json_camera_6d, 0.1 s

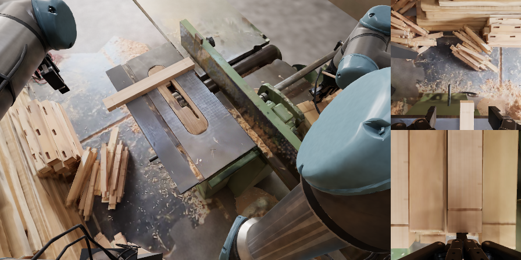R 405 -99 776, 0 44 90, -92 36 -17, 1. L -372 -136 643, 1 44 90, -56 -74 37, 75. Camera 755, -1 -44 -90
{"right": {"position": [0.405, -0.099, 0.776], "rotation": [0.399, 0.821, -0.409, -0.917, 0.359, -0.175], "gripper": 0.001}, "left": {"position": [-0.372, -0.136, 0.643], "rotation": [-0.830, 0.503, -0.241, -0.558, -0.742, 0.372], "gripper": 0.075}}

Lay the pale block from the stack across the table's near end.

{"right": {"position": [0.428, -0.049, 0.750], "rotation": [0.399, 0.821, -0.408, -0.917, 0.360, -0.172], "gripper": 0.000}, "left": {"position": [-0.372, -0.136, 0.643], "rotation": [-0.830, 0.503, -0.241, -0.557, -0.742, 0.374], "gripper": 0.075}}
